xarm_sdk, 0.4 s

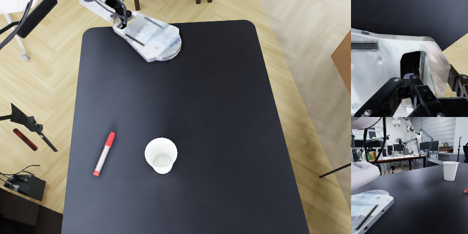R 482 657 14, 2 12 -99, -76 65 6, 41. Camera 649 -196 836, 3 45 -89, 100 -7 0
arm.set_servo_cartesian([481.5, 657.0, 13.9, 176.3, 5.8, -130.8])
arm.set_gripper_position(398)

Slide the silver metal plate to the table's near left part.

arm.set_servo_cartesian([484.3, 606.5, 35.5, 176.3, 6.0, -130.7])
arm.set_gripper_position(6)
